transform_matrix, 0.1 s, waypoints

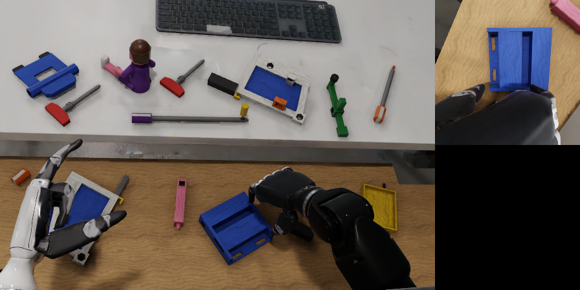R 404 -9 -56, -8 15 -98, 85 53 1, 62, tips -22 77 170, -24 153 176, -27 102 120, -46 104 116, -64 103 111. L 325 260 174, 53 -83 15, 81 55 21, 93, tips -8 65 166, -8 171 173, 7 99 122, 26 105 118, 44 109 116. Camera 8 192 713, 57 -13 -81, -2 -99 14
right matrix: -0.527 0.846 -0.080 0.404 0.832 0.533 0.154 -0.009 0.173 0.014 -0.985 -0.056; gripper: 0.062; thumb: -0.022 0.077 0.170; index: -0.024 0.153 0.176; middle: -0.027 0.102 0.120; ring: -0.046 0.104 0.116; little: -0.064 0.103 0.111
left matrix: 0.257 0.807 0.531 0.325 -0.015 0.553 -0.833 0.260 -0.966 0.207 0.154 0.174; gripper: 0.093; thumb: -0.008 0.065 0.166; index: -0.008 0.171 0.173; middle: 0.007 0.099 0.122; ring: 0.026 0.105 0.118; little: 0.044 0.109 0.116

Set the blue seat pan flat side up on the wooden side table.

right matrix: -0.525 0.846 -0.093 0.399 0.830 0.533 0.165 -0.007 0.189 0.010 -0.982 -0.070; gripper: 0.060
left matrix: 0.258 0.807 0.531 0.325 -0.015 0.553 -0.833 0.260 -0.966 0.207 0.154 0.174
